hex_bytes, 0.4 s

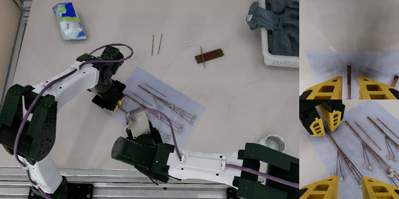R -65 790 211, -23 64 73, 94 -4 34, 24. L -149 837 301, 12 99 -10, 57 1 82, 14. Camera 856, -4 93 35, 100 4 0

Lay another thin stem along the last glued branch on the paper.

9259DD8CC864762854BCA7E17D574E803818800DD5
